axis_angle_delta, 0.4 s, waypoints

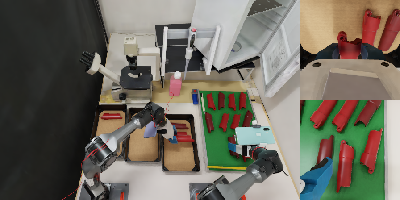R 198 -391 113, 55 -8 -83, -1 -100 9, 45. L 249 -88 102, 2 -32 -95, 100 0 2, 36. Camera -117 25 1007, 56 2 -83, 1 -100 -2

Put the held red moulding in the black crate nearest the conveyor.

right position: 0.2 -0.7 -0.5; rotation: 0.88 -0.17 -0.45 5.1; gripper: 4.6
left position: -0.2 0.3 -0.6; rotation: 0.93 0.29 -0.22 1.3; gripper: 2.9
